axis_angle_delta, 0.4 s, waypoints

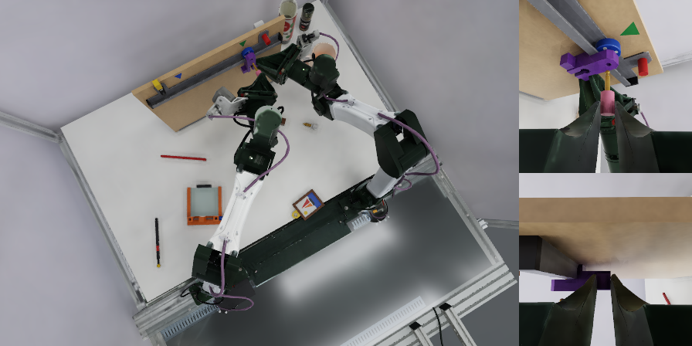R 524 -151 238, 88 48 1, 1 0 -100, 14. L 456 -109 294, 96 -24 -13, 0 -50 87, 15. Camera 166 55 958, 10 -6 -99, -49 -87 1

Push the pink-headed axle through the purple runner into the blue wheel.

right position: 0.0 0.0 0.0; gripper: 0.0
left position: 0.5 -0.1 0.0; rotation: -0.28 -0.72 0.63 0.1; gripper: 0.0
